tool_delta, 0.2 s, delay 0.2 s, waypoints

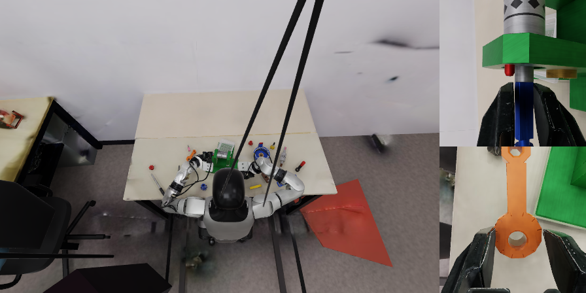R 110 1020 392, -54 84 -5, -9 0 100, 37. L -61 982 502, 64 41 64, -8 87 -48, 13. Camera 1119, -1 87 49, 100 1 0

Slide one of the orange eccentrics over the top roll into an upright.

R520520465506542536463 L505502500499501501487
